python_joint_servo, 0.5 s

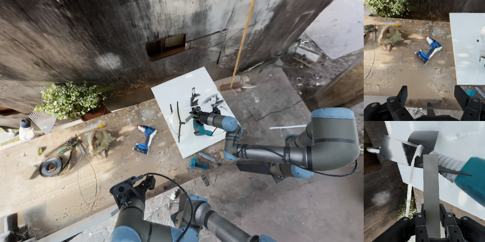R joints -39 -113 -109 -2 74 132, 603 38 199, 64 35 -69, -76 11 -65, 28. L joints -46 -55 -110 -86 73 41, 374 445 424, 45 -1 -89, -1 -100 1, 88. Camera 349 237 1093, 26 -13 -96, -45 -89 -1
right.servo_j([-0.673, -1.969, -1.909, -0.037, 1.295, 2.312])
right.gripper.move(0.028)
left.servo_j([-0.811, -0.956, -1.914, -1.505, 1.270, 0.713])
left.gripper.move(0.088)

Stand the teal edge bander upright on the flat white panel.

right.servo_j([-0.733, -1.942, -2.013, 0.195, 1.393, 2.346])
right.gripper.move(0.000)
